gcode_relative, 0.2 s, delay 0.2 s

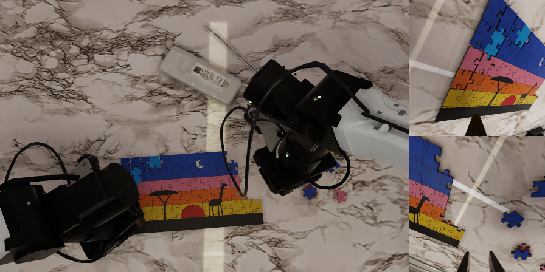R 199 -128 45, -17 14 -98, 44 -87 -20, 20. L 144 83 30, 18 -46 -87, 52 -71 48, 0. Camera -2 -4 859, 32 -1 -95, 2 -100 2

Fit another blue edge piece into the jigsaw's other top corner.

T1 G91 G1 X5.2 Y-6.0 Z0.0 A-0.9 B-1.6 C7.7 S27.6
T2 G91 G1 X0.5 Y-0.1 Z0.3 A0.1 B0.2 C0.0 S0.0
